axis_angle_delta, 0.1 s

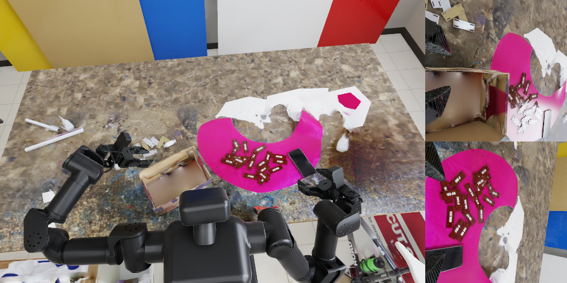R 268 -446 259, 75 31 -59, 38 -92 1, 95. L 432 239 235, 29 -64 -71, -90 -44 2, 47. Camera -141 -31 1329, 50 -2 -87, -9 -100 -2

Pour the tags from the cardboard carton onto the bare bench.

done
